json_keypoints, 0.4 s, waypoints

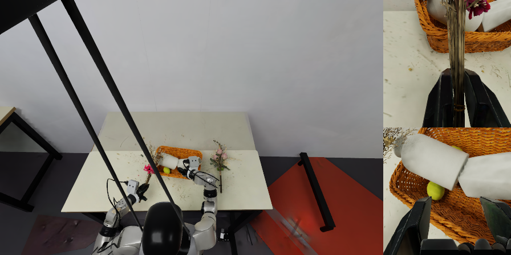R 350 -48 126, 61 54 -58, 31 -84 -45, 51. L 264 145 107, 79 -48 -39, -41 -88 25, 10. Camera -95 -66 1014, 64 -3 -76, -2 -100 2
{"right": {"points": [277.1, -112.4, 195.8, 339.0, -18.0, 141.8, 361.3, -77.5, 110.1]}, "left": {"points": [169.7, 203.0, 153.6, 258.0, 132.4, 110.8, 270.3, 158.5, 103.4]}}

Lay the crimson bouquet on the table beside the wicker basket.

{"right": {"points": [225.4, -210.1, 177.0, 309.4, -135.8, 121.3, 322.3, -202.6, 98.0]}, "left": {"points": [166.8, 174.0, 138.8, 218.5, 75.3, 93.2, 234.0, 87.3, 89.1]}}
